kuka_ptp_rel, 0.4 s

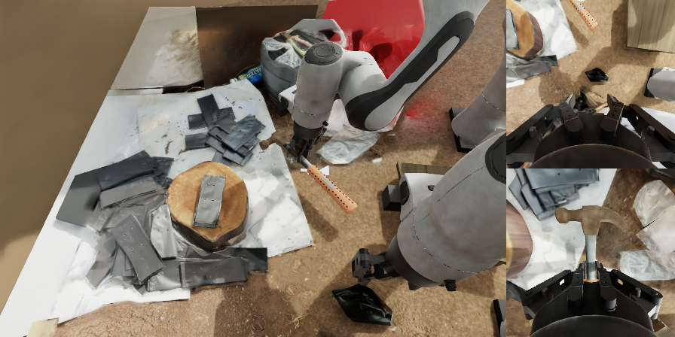R joints 30 25 -7 -120 6 146 18, 539 -77 81, 0 1 -100, -70 -71 -1, 20. L joints 6 -25 -6 -147 -3 122 44, 400 298 288, 0 0 -100, -100 -6 0, 68. Camera 589 463 806, 9 -54 -83, -99 -16 0

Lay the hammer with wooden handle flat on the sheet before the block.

R: PTP_REL {A1 3.61, A2 4.54, A3 -0.85, A4 7.47, A5 0.79, A6 -3.18, A7 13.07}
R: GRIP(4.5)
